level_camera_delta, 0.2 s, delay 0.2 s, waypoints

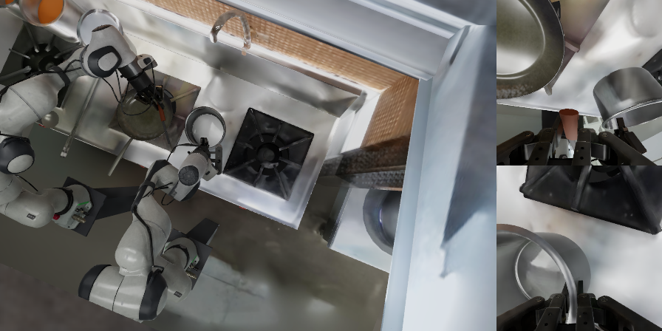R -196 1223 149, 2 93 37, -5 37 -93, 12. L -392 1150 322, 32 77 -55, 95 -24 21, 23. Camera 1383, 0 100 6, 100 0 0

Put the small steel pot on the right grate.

R574489475497510501488 L504503499501500500477
